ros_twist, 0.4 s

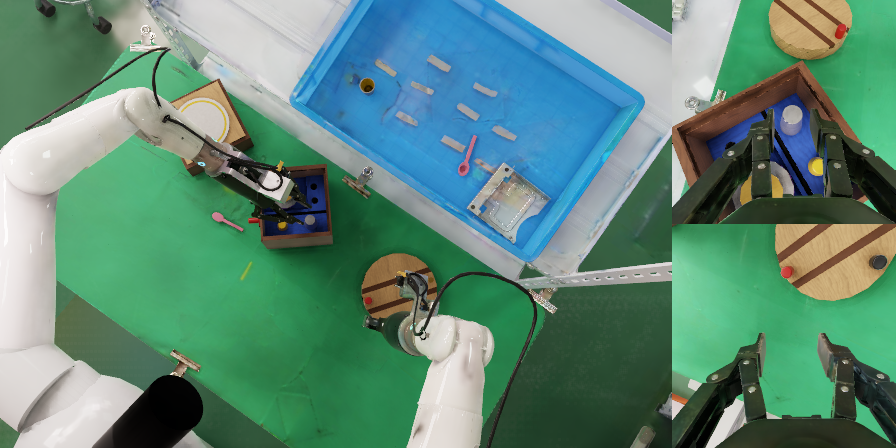R 393 -206 188, -6 21 -98, 37 -90 -21, 49. L 484 67 163, 14 -68 -72, -98 -20 0, 33. Camera 329 -141 1539, 13 10 -99, 60 -80 0

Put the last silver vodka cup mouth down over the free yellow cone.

right_twist: {linear: {x: 0.000, y: 0.000, z: 0.000}, angular: {x: 0.00, y: 0.00, z: 0.00}}
right_gripper: {position: 0.050}
left_twist: {linear: {x: 0.000, y: 0.002, z: 0.005}, angular: {x: 0.00, y: 0.00, z: 0.00}}
left_gripper: {position: 0.033}
